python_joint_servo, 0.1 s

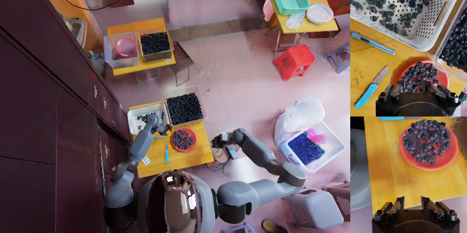R joints -33 26 -35 87 9 -3 -46, 341 -283 109, 3 42 -91, 100 -3 1, 33. L joints 39 -77 1 -86 -123 23 -87, 432 31 148, 2 -28 -96, 60 -77 24, 35. Camera 73 -7 1459, 35 -1 -94, -4 -100 -1
right.servo_j([-0.573, 0.446, -0.612, 1.512, 0.164, -0.059, -0.807])
right.gripper.move(0.033)
left.servo_j([0.689, -1.343, 0.014, -1.507, -2.147, 0.400, -1.522])
left.gripper.move(0.035)

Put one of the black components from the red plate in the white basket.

right.servo_j([-0.575, 0.448, -0.613, 1.509, 0.166, -0.057, -0.809])
right.gripper.move(0.034)
left.servo_j([0.601, -1.319, 0.173, -1.447, -2.218, 0.337, -1.528])
left.gripper.move(0.023)
